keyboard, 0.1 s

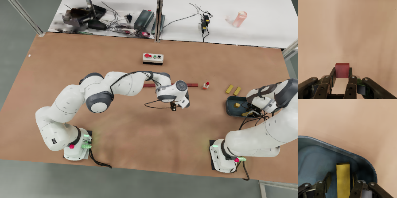R 814 1157 376, 3 99 -12, 28 -12 -95, 48. L 194 1120 418, 0 100 2, 3 2 -100, 28. Camera 1178, 1 92 39, 100 -2 0

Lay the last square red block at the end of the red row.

L> a25 r1 w15 x28
